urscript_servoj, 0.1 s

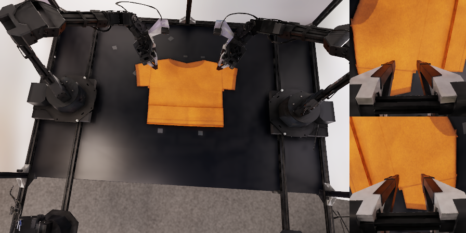R joints -45 5 32 37 53 -50, 169 -143 91, -28 41 -87, 90 -20 -39, 32. L joints 40 9 28 -38 55 48, 156 120 87, -34 -38 -86, -88 -18 43, 32. Camera -283 21 928, 26 1 -97, 6 -100 1
servoj([-0.7792, 0.0856, 0.5660, 0.6539, 0.9247, -0.8772]) # right
rq_move(121) # right
servoj([0.7067, 0.1568, 0.4922, -0.6682, 0.9576, 0.8392]) # left
rq_move(120) # left

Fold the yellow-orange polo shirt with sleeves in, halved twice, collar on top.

servoj([-0.6542, 0.0308, 0.6371, 0.5998, 0.8877, -0.7623]) # right
rq_move(117) # right
servoj([0.5855, 0.1132, 0.5487, -0.6152, 0.9199, 0.7283]) # left
rq_move(115) # left
